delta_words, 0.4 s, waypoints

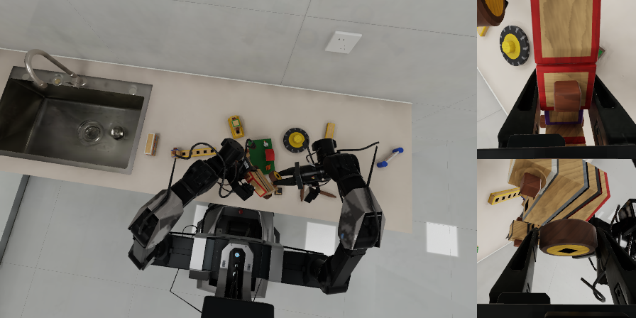R 131 727 71, -93 35 -14, -22 -80 -56, 51. L 38 756 94, 65 76 2, -65 56 -52, 31. Camera 950, -1 98 19, 100 1 0

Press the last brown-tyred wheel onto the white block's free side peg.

R right 21 down 29 near 5 tipaway 2 ccw 2 close 41 L right 0 close 31
